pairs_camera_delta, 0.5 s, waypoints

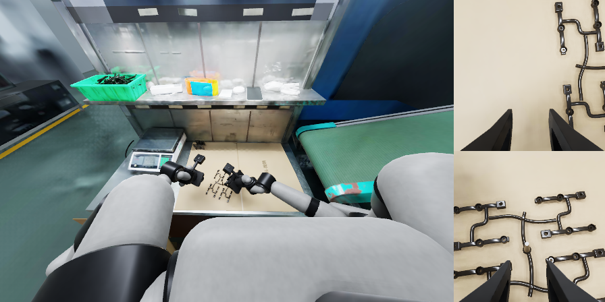R 3 170 687, -64 23 74, 49 -62 61, 29. L -144 146 681, 23 31 92, 90 30 -32, 30. Base. Camera 661, -1 -71 -71

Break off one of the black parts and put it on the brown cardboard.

R: position x=-22 y=+10 z=+27 rotation rx=+0.1 ry=+0.5 rz=+0.1 | L: position x=+0 y=+0 z=+0 rotation rx=-0.1 ry=+0.0 rz=-0.1 grip=+1 | base forward=+0 left=+0 turn_left=+0.0
